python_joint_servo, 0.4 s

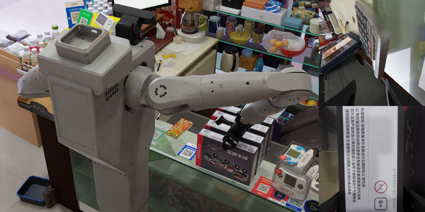R joints 48 -113 -4 117 -39 -10 30, 373 -336 174, 1 36 -93, 100 -3 0, 67. L joints 10 55 -38 -82 -40 17 4, 643 458 77, 89 6 -46, -46 21 -86, 38. Torso joints -90. Base. Head 0 55. Camera -1110 -826 1466, 71 41 -58, 50 -87 0
right.servo_j([0.840, -1.974, -0.073, 2.048, -0.676, -0.168, 0.517])
right.gripper.move(0.067)
left.servo_j([0.178, 0.965, -0.658, -1.437, -0.701, 0.293, 0.078])
left.gripper.move(0.038)
torso.move(-0.090)
base.move(0.000, 0.000, 0.000)
head.move(0.000, 0.958)

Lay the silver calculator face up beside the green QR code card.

right.servo_j([0.655, -1.959, 0.042, 2.087, -0.675, -0.180, 0.587])
right.gripper.move(0.068)
left.servo_j([0.180, 0.962, -0.658, -1.434, -0.703, 0.297, 0.078])
